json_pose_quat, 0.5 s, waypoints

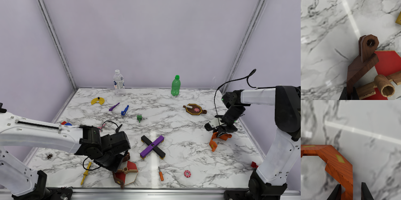R 296 -358 40, -7 25 -97, 97 25 0, 22. L 126 147 47, 24 -10 -97, -39 -92 0, 7. Camera -174 1 659, 77 -1 -64, 0 -100 1
{"right": {"position": [0.296, -0.358, 0.040], "rotation": [0.103, -0.606, -0.785, -0.079], "gripper": 0.022}, "left": {"position": [0.126, 0.147, 0.047], "rotation": [0.027, 0.972, -0.196, 0.127], "gripper": 0.007}}

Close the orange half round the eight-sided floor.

{"right": {"position": [0.294, -0.358, 0.040], "rotation": [0.103, -0.605, -0.786, -0.077], "gripper": 0.000}, "left": {"position": [0.127, 0.147, 0.048], "rotation": [0.025, 0.972, -0.199, 0.125], "gripper": 0.000}}
